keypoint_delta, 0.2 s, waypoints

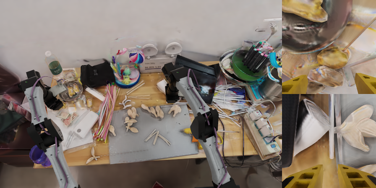R 159 996 544, -3 100 5, 2 5 -100, 18. L -457 999 529, 15 97 19, 66 5 -75, 59. Camera 1061, 0 87 50, 100 0 0

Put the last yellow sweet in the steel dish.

R496524503502502490502500498 L504524505506499489500504496
